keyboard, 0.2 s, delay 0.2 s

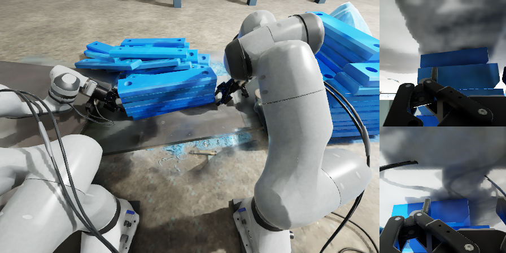R 160 649 751, -65 76 -7, 10 0 -99, 88. L -353 614 662, 77 63 2, -2 0 100, 88. Camera 658, 0 77 64, 100 -1 0

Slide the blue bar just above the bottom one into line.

R> a6 r1 s2 L> d9 r1 w1
